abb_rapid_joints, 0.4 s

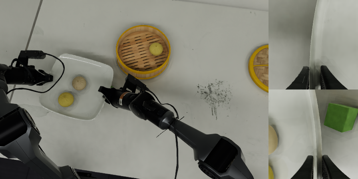R joints 56 131 -107 7 29 66, 313 220 97, 30 61 -74, -13 -74 -66, 8. L joints 41 111 -76 -39 67 63, 352 449 93, 36 -43 -83, -13 -90 41, 10. Camera 5 78 1024, 35 5 -94, 14 -99 0
T_ROB_R: MoveAbsJ [56.0,130.5,-106.9,7.1,28.5,66.4], vmax, fine, tool0;
T_ROB_R: g_MoveTo 8.4;
T_ROB_L: MoveAbsJ [40.7,110.8,-76.0,-38.9,67.1,63.0], vmax, fine, tool0;
T_ROB_L: g_MoveTo 10.4;

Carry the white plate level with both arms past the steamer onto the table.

T_ROB_R: MoveAbsJ [57.8,145.5,-133.7,2.6,39.6,72.8], vmax, fine, tool0;
T_ROB_R: g_MoveTo 0.0;
T_ROB_L: MoveAbsJ [44.6,119.7,-88.4,-37.7,71.7,65.2], vmax, fine, tool0;
T_ROB_L: g_MoveTo 0.0;
